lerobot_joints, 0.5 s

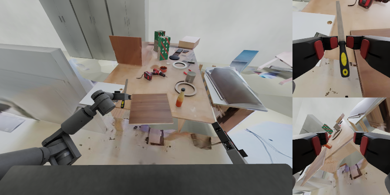R joints 44 -97 90 99 2 26 -141, 466 -499 90, 98 -8 -18, -18 -69 -70, 106. L joints -120 -94 138 -87 11 79 -48, 801 219 76, 69 -6 -72, -9 -100 0, 4. Torso joints 573. Base. Head 0 46. Camera 138 2 737, 71 0 -71, 0 -100 -1
{"right_j1.pos": 44.4, "right_j2.pos": -96.6, "right_j3.pos": 89.7, "right_j4.pos": 99.5, "right_j5.pos": 1.6, "right_j6.pos": 26.5, "right_j7.pos": -141.2, "right_grip.pos": 100, "left_j1.pos": -120.2, "left_j2.pos": -93.9, "left_j3.pos": 138.5, "left_j4.pos": -87.4, "left_j5.pos": 10.6, "left_j6.pos": 79.2, "left_j7.pos": -48.0, "left_grip.pos": 4, "t1.pos": 573.4, "forward.pos": 0.0, "left.pos": 0.0, "turn_left.pos": 0.0, "pan.pos": 0.0, "tilt.pos": 45.7}

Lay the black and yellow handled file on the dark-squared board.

{"right_j1.pos": 44.4, "right_j2.pos": -96.6, "right_j3.pos": 89.7, "right_j4.pos": 99.5, "right_j5.pos": 1.6, "right_j6.pos": 26.5, "right_j7.pos": -141.2, "right_grip.pos": 100, "left_j1.pos": -119.5, "left_j2.pos": -90.1, "left_j3.pos": 136.5, "left_j4.pos": -90.2, "left_j5.pos": 7.8, "left_j6.pos": 77.6, "left_j7.pos": -45.1, "left_grip.pos": 0, "t1.pos": 573.4, "forward.pos": 0.0, "left.pos": -0.1, "turn_left.pos": -0.1, "pan.pos": 0.0, "tilt.pos": 45.6}
